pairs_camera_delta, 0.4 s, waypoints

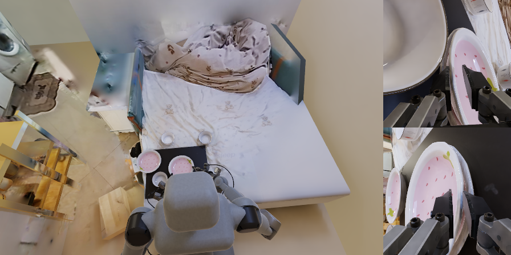R 14 316 1448, -61 -15 77, 65 45 61, 15. L -155 369 1427, 8 -48 87, 36 -80 -47, 15. Camera 1455, -2 -54 -84

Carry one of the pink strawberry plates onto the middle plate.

R: position x=+7 y=-26 z=-14 rotation rx=-0.5 ry=+0.2 rz=-0.6 grip=+1 | L: position x=-42 y=-13 z=-27 rotation rx=-0.1 ry=+0.7 rz=+2.0 grip=+1
